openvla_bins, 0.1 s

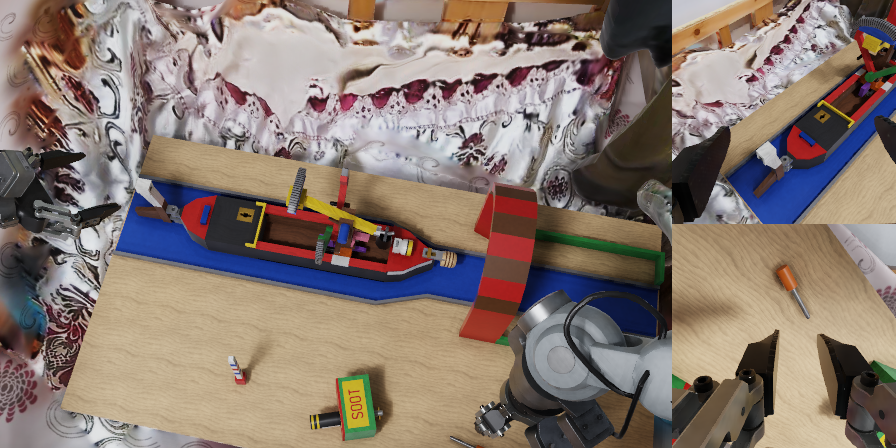R 199 262 1041, -16 45 88, -82 44 -37, 27. L -304 -55 1023, 71 -24 66, 59 71 -38, 90. Camera 1290, 0 -40 -92

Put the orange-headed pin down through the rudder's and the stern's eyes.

128 132 131 129 128 113 67 128 128 128 128 128 128 228
